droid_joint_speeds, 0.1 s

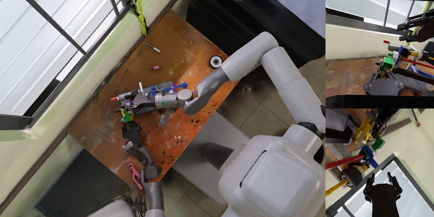R joints 72 27 -102 -95 -64 23 26, 538 87 211, 74 58 -34, -31 75 58, 48. L joints -27 50 78 -89 -65 -36 16, 503 154 87, 92 -38 -9, -35 -91 24, 15. Camera 368 78 1330, 3 -6 -100, -78 -62 1

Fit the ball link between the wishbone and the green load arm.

[0.00, 0.00, 0.00, 0.00, 0.00, 0.00, 0.00, 0.33, 0.01, -0.07, 0.05, 0.12, 0.38, -0.11, 0.23, 1.00]
